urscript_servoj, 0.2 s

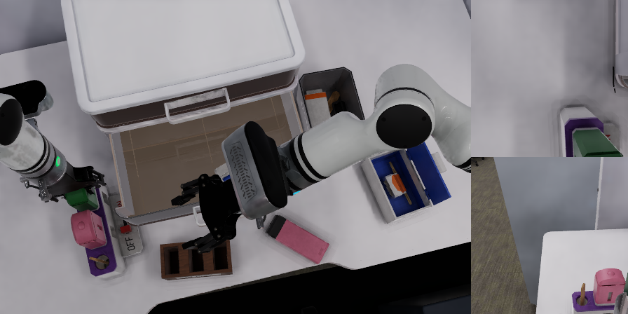R joints 45 93 -116 -91 91 63 -44, 276 67 289, -8 75 -66, 100 7 -5, 58. L joints -60 -87 128 48 -74 -79 -28, 391 249 145, -3 -1 -100, 8 -100 1, 33. Camera 159 27 978, 27 -6 -96, -21 -98 0
servoj([0.7832, 1.6279, -2.0329, -1.5841, 1.5877, 1.1013, -0.7749]) # right
rq_move(20) # right
servoj([-1.0422, -1.5219, 2.2343, 0.8317, -1.2908, -1.3755, -0.4806]) # left
rq_move(121) # left

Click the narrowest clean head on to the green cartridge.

servoj([0.7660, 1.6128, -2.0355, -1.6167, 1.5741, 1.0979, -0.7591]) # right
rq_move(18) # right
servoj([-1.0383, -1.5336, 2.2376, 0.8113, -1.2885, -1.3631, -0.4665]) # left
rq_move(255) # left
